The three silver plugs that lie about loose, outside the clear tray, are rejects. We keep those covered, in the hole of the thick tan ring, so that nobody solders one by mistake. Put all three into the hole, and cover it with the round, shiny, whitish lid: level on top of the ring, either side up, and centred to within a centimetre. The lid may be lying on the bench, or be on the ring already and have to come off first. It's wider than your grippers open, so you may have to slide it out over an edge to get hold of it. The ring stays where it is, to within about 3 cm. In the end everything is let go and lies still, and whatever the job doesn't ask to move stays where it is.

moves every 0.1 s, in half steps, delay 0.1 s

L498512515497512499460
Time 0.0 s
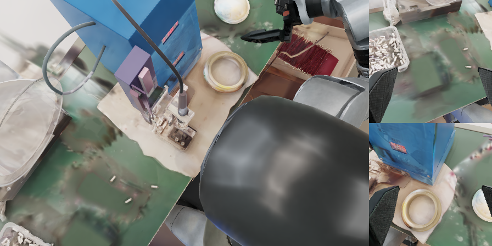C578 R532629331419558511517505598083e588622296 L460631214458560568582492557082e515627181

L495524534496524500460
L492544562493546500460
L491560579488560500471e456486495
L495574593485570502484e441484497
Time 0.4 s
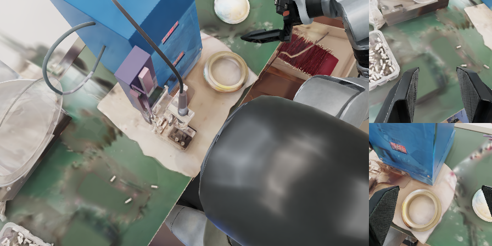C578 R532629331419558511517505598083e588622296 L459637223474563573592493538026e510627181

L503582602488574503495
L510584605489576505500
L513590598484576505500
L521590589483574506500
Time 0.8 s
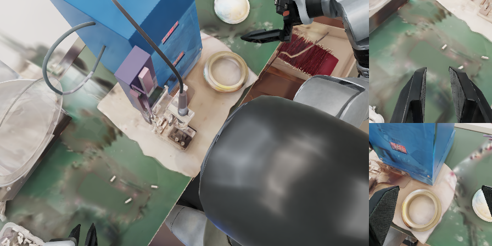C578 R532629331419558511517505598083e588622296 L459650241505567574600497495022e497626185

L524588582483572506500
L526576567483566506500
L523566559484558505500e441502564
L520550542486546504500e456496550
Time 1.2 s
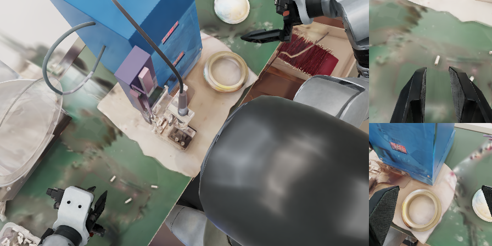C578 R532629331419558511517505598083e588622296 L463663255529574561591499458022e486628195

L516538533490536504500
L509520518495520503500
L502504511499512503500
L494492506500504504500
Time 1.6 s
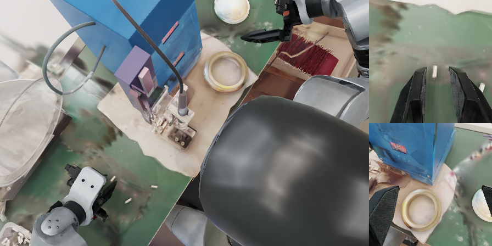C578 R532629331419558511517505598083e588622296 L466670258538577551583496445022e481628201

L494488509503502505500
L495488510503502505500
L495488510505502504500
L493490507
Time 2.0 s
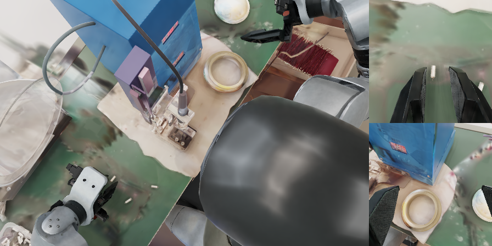C578 R532629331419558511517505598083e588622296 L465669259537577551583497444022e481628201

L496492505
L498494504
L499496503
hold
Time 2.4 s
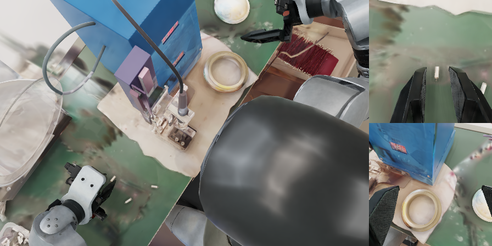C578 R532629331419558511517505598083e588622296 L465668259537577552583498444022e480627201

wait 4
Le486474492
Le471448488
L505504497e462430489
L511510498e464430499
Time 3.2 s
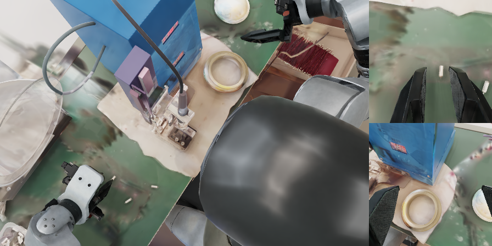C578 R532629331419558511517505598083e588622296 L464667260536577552582500443022e477621200

L506510494e464426506
L498508489496494498500e465420515
L490506485497490499500e466416524
L485506481497488499500e469418534
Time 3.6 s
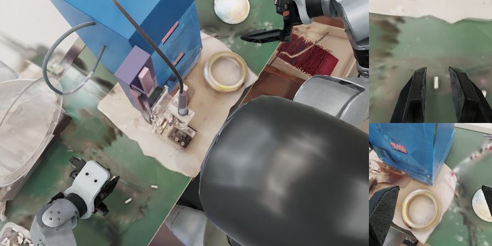C578 R532629331419558511517505598083e588622296 L467668262541576550579498439022e471611204

L482506479497486499500e473424543
L475502480497486502500e476428556
L471498485497488507500
L465494482496488509500
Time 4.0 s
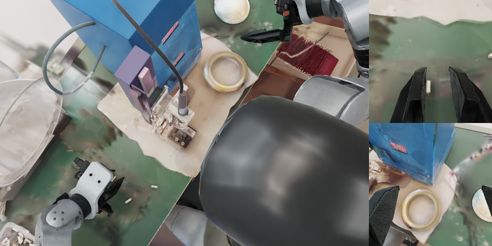C578 R532629331419558511517505598083e588622296 L470670260544575550579494440022e467602210

L463490490498490511500
L472484504502496511500
L481488503501500509500
L488494496499500506500
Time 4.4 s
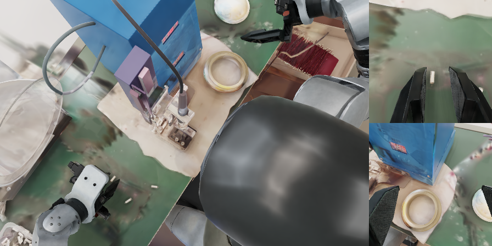C578 R532629331419558511517505598083e588622296 L466668260539575553582497443022e466600211

L491502489495500503500
L497506488494500502500
L498504489
L500502493
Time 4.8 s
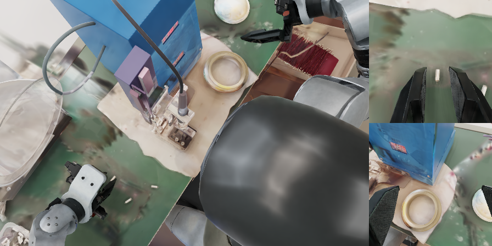C578 R532629331419558511517505598083e588622296 L465668259537577552583498444022e466599212

L502502496
hold
hold
hold
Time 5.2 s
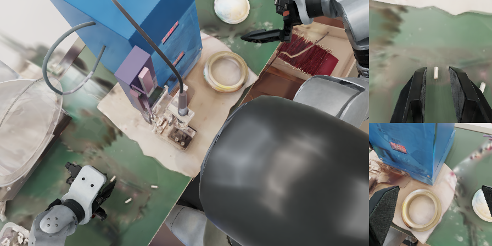C578 R532629331419558511517505598083e588622296 L465668259538577551582498443022e466599212

L499518498
L499536498
L494542499
L492532503
L490516504
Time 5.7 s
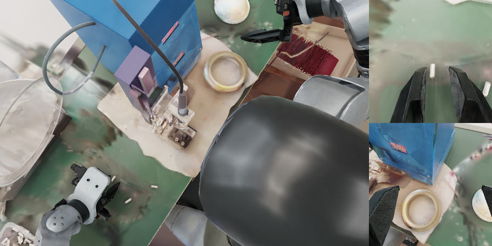C578 R532629331419558511517505598083e588622296 L466675258539577550582496443022e466603214

L493504504
L497500502501498502494
L498500501500498500494
L500500500500500500489
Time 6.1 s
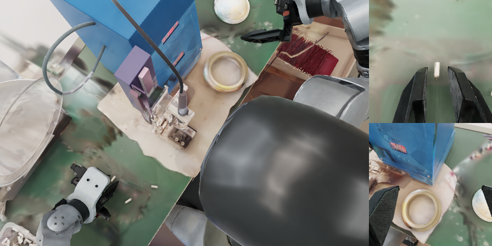C578 R532629331419558511517505598083e588622296 L465675259538577551582497443016e466605214

L497502499500500500490
L497500499500500500492
L498500501500500500495
hold
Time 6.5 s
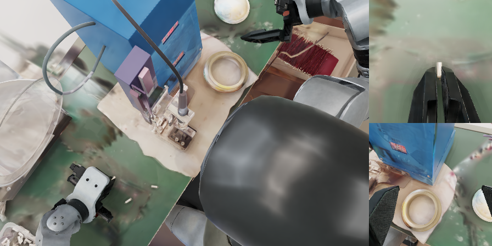C578 R532629331419558511517505598083e588622296 L465675259537577551582498443003e466604214

hold
hold
L500500500500500500504
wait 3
L512482507513496501500
L523464514524492501500
L544456524535492499500
L561458532538492497500
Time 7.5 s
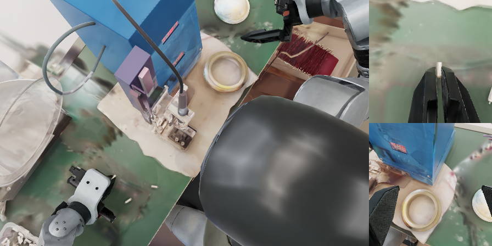C578 R532629331419558511517505598083e588622296 L467671261534572561585504448004e467604211

L593470538543490489500
L617478539545486485500
L636474539545488478500e514548481
L638464538545490474500e516556488
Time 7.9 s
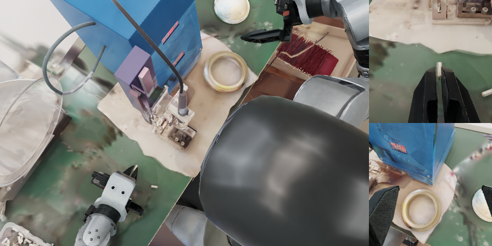C578 R532629331419558511517505598083e588622296 L484668266531552579590509458004e468607207

L623456538541494471500
L607452538537498472500
L594456540531500473500
L590460540526500474500
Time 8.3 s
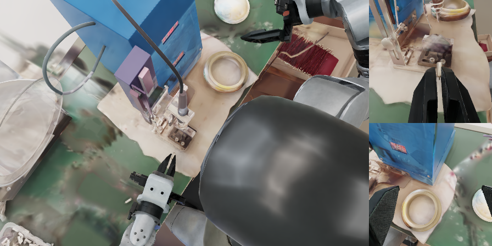C578 R532629331419558511517505598083e588622296 L502662273534530589593502464004e471617208

L587466547522500474500
L584470551517500475500
L582480554510502479500
L578486555504500483500
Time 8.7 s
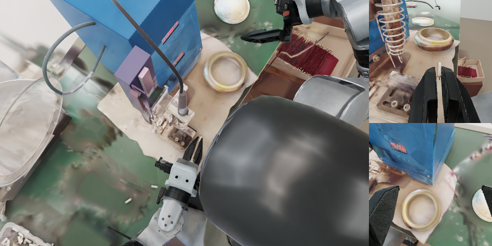C578 R532629331419558511517505598083e588622296 L516657282537514592593493463004e474625215

L570496555497498488500
L568504551494498490500
L560506550491500494500
L553508549489500498500
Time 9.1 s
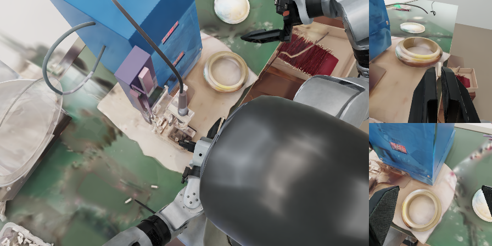C578 R532629331419558511517505598083e588622296 L528658292537515592593487464004e479632224

L539508551488500500500
L533506552487498501500
L523504554486496504500
L517502553484494505500
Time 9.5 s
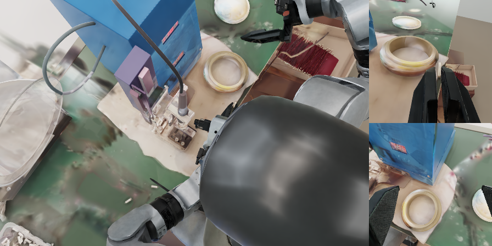C578 R532629331419558511517505598083e588622296 L533660301535523591593487467004e483633233

L509504551481492507500
L503506550479490508500
L496508545478490510500
L494510542479488511500
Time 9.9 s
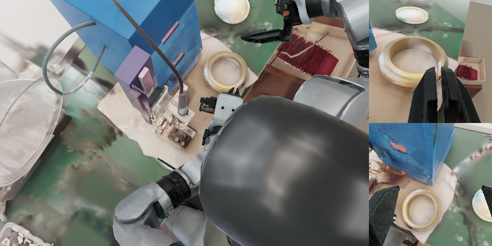C578 R532629331419558511517505598083e588622296 L532662311528537589596489474004e486631241

L489516535475488513500
L490520533475486513500
L487520525477488512500
L491516520480488510500
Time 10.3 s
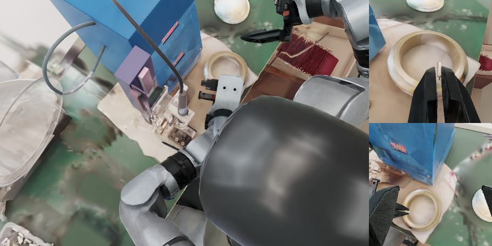C578 R532629331419558511517505598083e588622296 L530666316517552584598495483004e488629247

L496506512489494505500
L503498505
L507492503
L508492502
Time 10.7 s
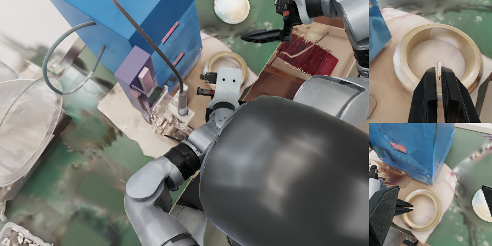C578 R532629331419558511517505598083e588622296 L528668318513557581599497487004e490628250

L510492501
L510490501
L510490501
L508492502
L506496501
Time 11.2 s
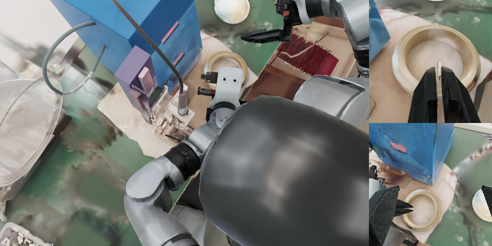C578 R532629331419558511517505598083e588622296 L529667318514557581599496486004e490628250

L503498501
hold
hold
L502500499500500500514
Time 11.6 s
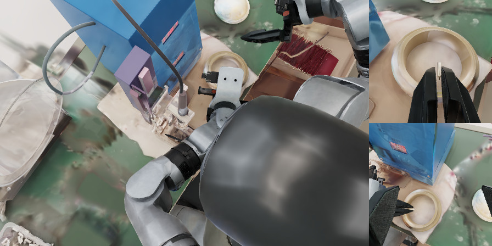C578 R532629331419558511517505598083e588622296 L529667318514557581599497486004e490628250

L502500499500500500508
hold
hold
hold
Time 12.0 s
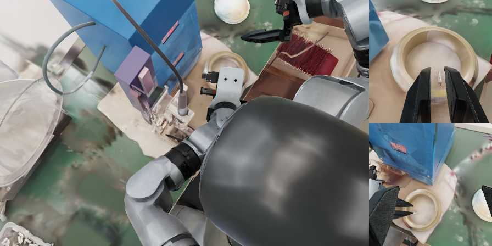C578 R532629331419558511517505598083e588622296 L529667318514557581599496486012e490628250

hold
hold
L506492491508504495500
L513486483517510489500
L520478468525514484500
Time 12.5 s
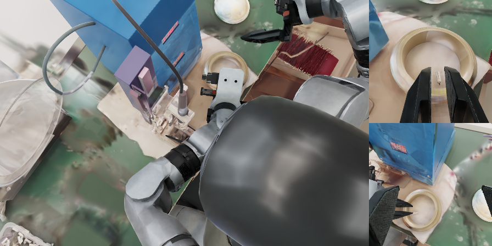C578 R532629331419558511517505598083e588622296 L529666316516553583599494484012e489629248

L526472462529518482500
L526472455529518482500
L523474454528516485500
L515478450526514486509
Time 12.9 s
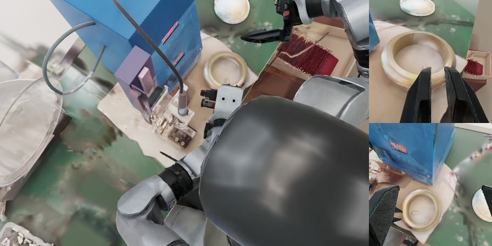C578 R532629331419558511517505598083e588622296 L532663309528537588596488475012e485632240

L512482448526514488509
L500484443523512492505
L496486441520510494500
L485486439517508496500
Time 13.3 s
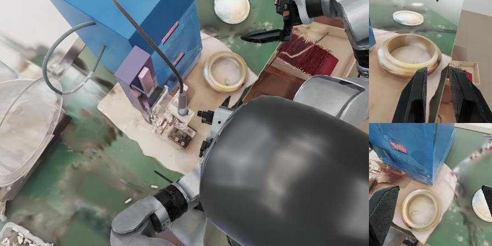C578 R532629331419558511517505598083e588622296 L531660300534524591594487468020e483633232

L482486438514506496500
L469486437513506499500
L460486438512506500500
L452488436509508504500
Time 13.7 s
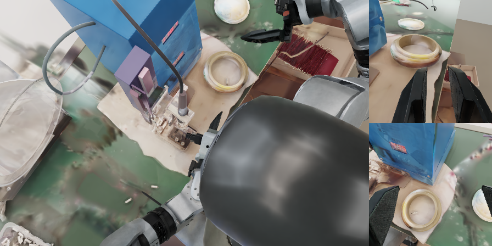C578 R532629331419558511517505598083e588622296 L525658290536516592593490465020e478631223

L448492436505510508500
L439498423500514514500
L432506413493514519500
L421516401482518528500
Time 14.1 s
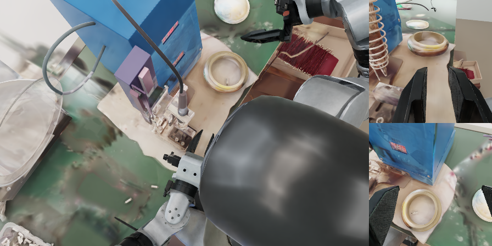C578 R532629331419558511517505598083e588622296 L513658278539519590592499460020e473621213

L417522399475522535500
L407530398462528541500
L402536399454532543500
L393542407445534540500
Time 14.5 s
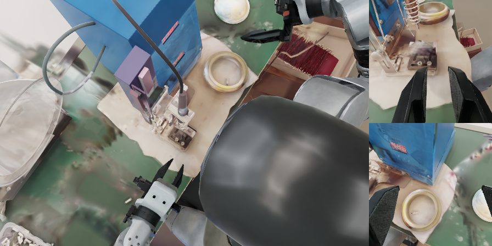C578 R532629331419558511517505598083e588622296 L497660263547543577581514443020e469607205

L391544411437534535500
L401538426441530526500e498468501
L407532436446522523500e499484506
L422522455459514517500
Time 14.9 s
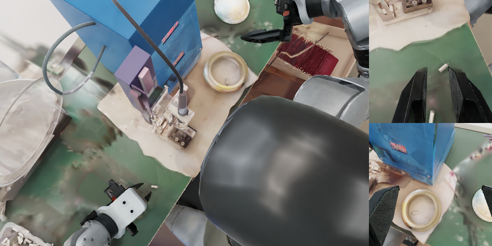C578 R532629331419558511517505598083e588622296 L483667250551572546563505422020e468598205

L432512467467510516500
L455506481482504509500
L470502490492498505500
L481500496497494502500
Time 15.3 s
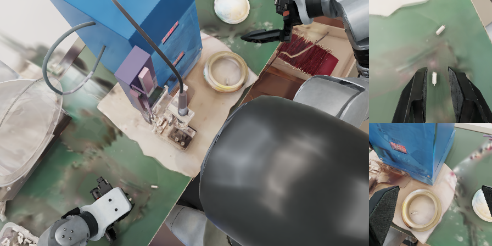C578 R532629331419558511517505598083e588622296 L476669247550581532556498417020e467597207

L485498498498492501500
L486498500499492503500
L486498500499494503500
L487498499
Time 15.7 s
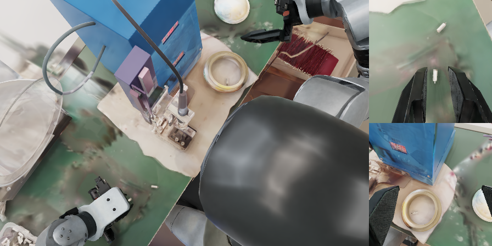C578 R532629331419558511517505598083e588622296 L476669247549581532557498418020e467597207

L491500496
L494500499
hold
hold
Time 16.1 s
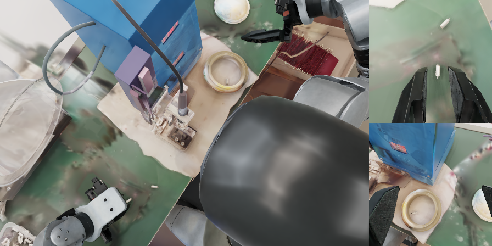C578 R532629331419558511517505598083e588622296 L474669247548581533559498419020e467598207

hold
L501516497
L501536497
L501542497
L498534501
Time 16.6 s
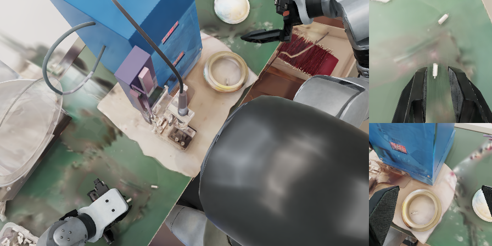C578 R532629331419558511517505598083e588622296 L475673246549581532559496419020e467600208

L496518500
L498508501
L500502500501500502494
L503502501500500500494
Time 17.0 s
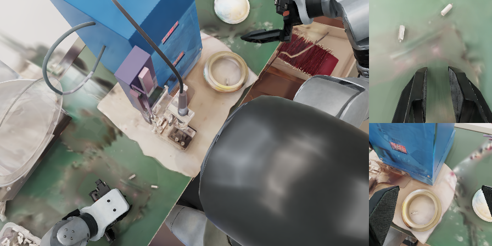C578 R532629331419558511517505598083e588622296 L474675246548581533559498419018e467603209

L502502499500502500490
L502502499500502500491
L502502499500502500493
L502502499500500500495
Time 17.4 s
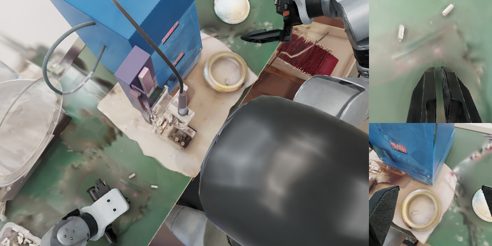C578 R532629331419558511517505598083e588622296 L474675246548581533559498419001e467603209

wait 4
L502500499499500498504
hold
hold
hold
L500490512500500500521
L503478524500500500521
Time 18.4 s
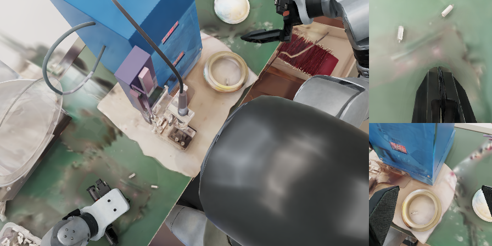C578 R532629331419558511517505598083e588622296 L475675246549581532558497419006e467602210

L503476550501500502514
L507480567
L506494565
L503498557
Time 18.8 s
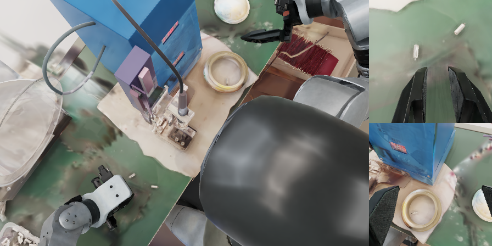C578 R532629331419558511517505598083e588622296 L476673255549581532558497418020e466601213

L496510535
L492518521
L491512513
L490510511
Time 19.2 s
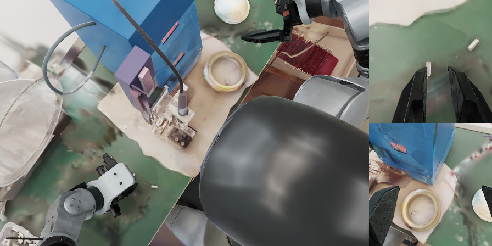C578 R532629331419558511517505598083e588622296 L477674258551580532557497418019e465603217

L489508509500494504494
L491508508500494504494
L493508507499494503490
L493508504498496504492
